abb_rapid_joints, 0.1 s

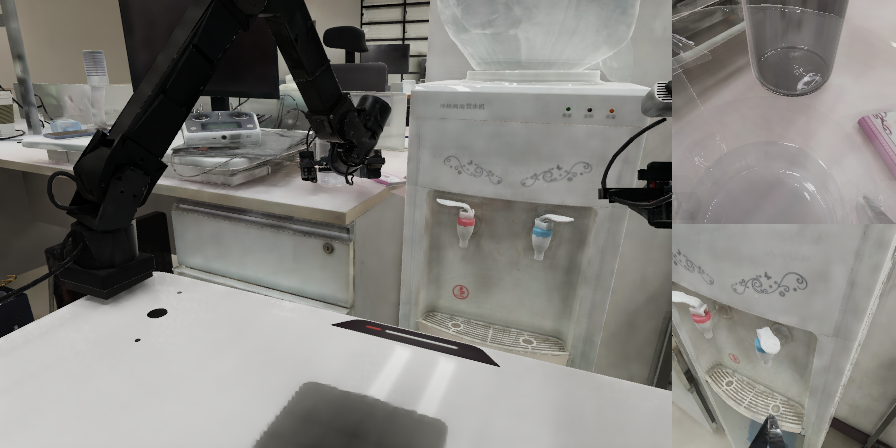R joints 15 21 2 -1 -13 -4, 228 -202 100, 82 44 -35, 47 -88 -1, 0. L joints -16 128 74 18 -47 -30, 530 282 20, 69 56 -46, 62 -78 -2, 87. Camera -304 -110 230, 86 40 -33, 42 -91 0
T_ROB_R: MoveAbsJ [15.3,20.8,2.4,-0.8,-12.6,-4.4], vmax, fine, tool0;
T_ROB_R: g_MoveTo 0.0;
T_ROB_L: MoveAbsJ [-16.5,128.3,74.2,18.0,-46.9,-29.5], vmax, fine, tool0;
T_ROB_L: g_MoveTo 87.3;

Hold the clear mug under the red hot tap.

T_ROB_L: MoveAbsJ [-16.4,128.4,74.1,18.6,-45.9,-29.1], vmax, fine, tool0;
T_ROB_L: g_MoveTo 47.3;
